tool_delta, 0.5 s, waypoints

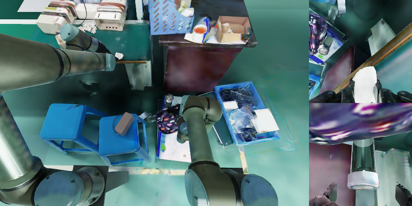R 154 1202 506, -21 54 82, -97 0 -25, 87. L -252 722 628, 38 87 32, -64 0 77, 30. Camera 1531, -1 91 41, 100 1 0

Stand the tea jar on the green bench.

R514502571500499500500 L500500500500500500470
